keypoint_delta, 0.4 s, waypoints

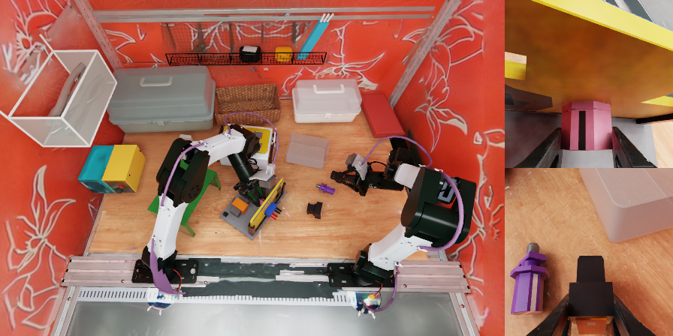R 307 801 431, -68 60 41, 52 0 85, 26. L 9 779 333, 43 61 -66, -52 -43 -74, 33. Camera 845, -2 86 51, 100 2 0

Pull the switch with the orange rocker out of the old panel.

R498528497507492521479493476 L499499499513518525479490477
